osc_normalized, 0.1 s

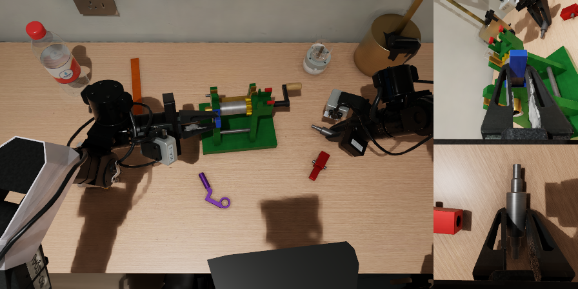R 360 -235 14, 27 42 -87, 84 -55 -1, 18. L 361 36 144, 7 -99 -8, -63 2 -77, 14. Camera 100 56 683, 37 -4 -93, -12 -99 0

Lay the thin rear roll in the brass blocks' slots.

[0.000, 0.000, 0.000, 0.000, 0.000, 0.000, 1.00, 0.004, 0.000, -0.007, 0.000, 0.000, 0.000, 1.00]
